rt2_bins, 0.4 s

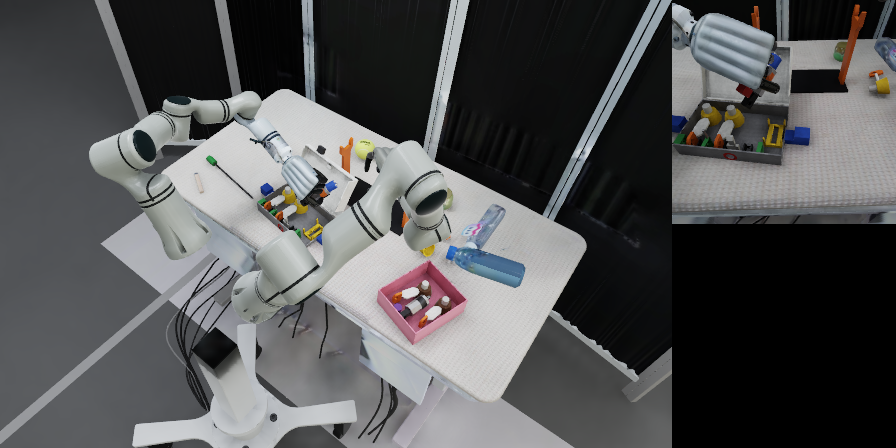R 406 -94 265, -29 58 -76, 66 69 28, 49, tips -19 91 118, -33 132 136, -29 87 77, -41 86 60, -60 81 54. L 398 64 117, 37 -16 -92, -56 -82 -8, 29, tips 17 94 112, 42 118 138, 36 84 80, 49 85 63, 64 81 53. Camera -328 -574 1150, 50 40 -77, 63 -78 0

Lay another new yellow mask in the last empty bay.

0 143 106 122 115 133 74 117 128 128 128 128 128 128 128 128 128 128 128 128 128 128 128 121 146 116 145 157 146 255 128 128 128 128 128 128 128 128 128 128 128 128 128 128 128
